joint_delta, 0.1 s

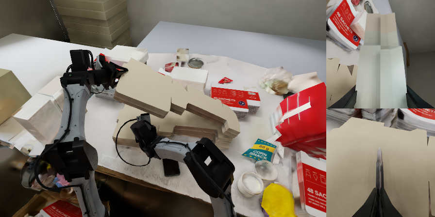R joints 46 115 73 6 30 19, 430 95 128, 85 16 -50, 19 -98 1, 5. L joints 8 117 132 -47 49 -47, 529 173 391, 65 -67 -35, 2 -45 89, 45. Camera -75 10 817, 68 -1 -73, -2 -100 0

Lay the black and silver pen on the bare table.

R515434387570426449495 L500499504511503507457
